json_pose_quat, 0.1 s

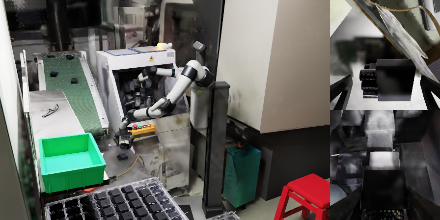R 398 -553 253, 23 -58 -78, 94 33 4, 49. L 494 26 20, 0 0 -100, -93 37 0, 87. Camera 374 1802 918, -8 -94 -34, -100 9 0
{"right": {"position": [0.398, -0.553, 0.253], "rotation": [0.281, 0.550, 0.766, -0.179], "gripper": 0.049}, "left": {"position": [0.494, 0.026, 0.020], "rotation": [0.001, -0.563, 0.826, -0.001], "gripper": 0.087}}

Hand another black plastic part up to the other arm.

{"right": {"rotation": [0.282, 0.550, 0.766, -0.179], "gripper": 0.039}, "left": {"position": [0.493, 0.025, 0.018], "rotation": [-0.003, -0.563, 0.827, 0.000], "gripper": 0.088}}
